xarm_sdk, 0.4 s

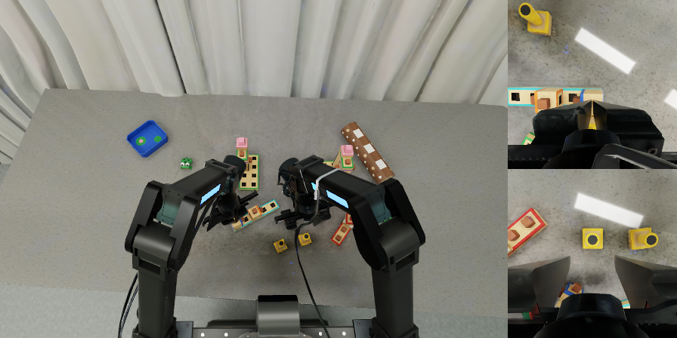R 283 -100 71, -26 -7 -96, -25 97 0, 53. L 306 100 64, -17 -11 -98, -48 88 -2, 2. Camera 55 30 936, 43 1 -90, -1 -100 -2
right.set_servo_cartesian([283.0, -100.4, 71.3, -179.8, -15.4, -165.6])
right.set_gripper_position(530)
left.set_servo_cartesian([306.3, 100.0, 63.6, -179.1, -11.3, -151.8])
left.set_gripper_position(23)

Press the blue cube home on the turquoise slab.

right.set_servo_cartesian([282.8, -100.6, 71.3, -179.8, -15.4, -165.7])
right.set_gripper_position(535)
left.set_servo_cartesian([304.2, 104.3, 51.7, -180.7, -10.7, -151.9])
left.set_gripper_position(27)
